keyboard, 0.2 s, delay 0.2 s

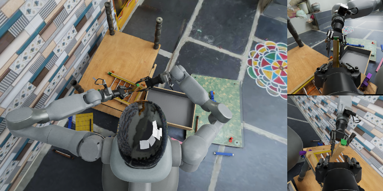R -35 1065 469, -91 38 -19, -37 -50 78, 48. L -53 1080 460, 75 52 40, 38 15 -91, 20. Camera 1533, 2 93 36, 100 -2 0

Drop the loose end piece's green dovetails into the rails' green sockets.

R> d11 r5 w1 z2 L> x20
